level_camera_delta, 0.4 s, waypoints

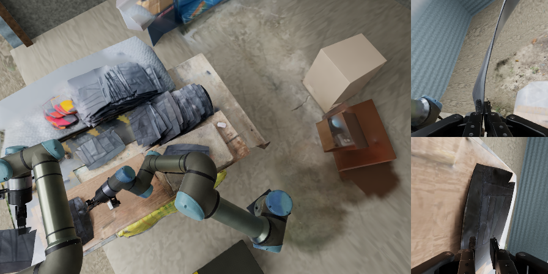R -570 1292 222, -73 56 -40, -38 -82 -43, 21. L -701 1053 100, -5 54 -84, -59 66 46, 5. Camera 1372, 0 91 42, 100 0 0

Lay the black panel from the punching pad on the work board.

R504480514499500502501 L499499499500500500495
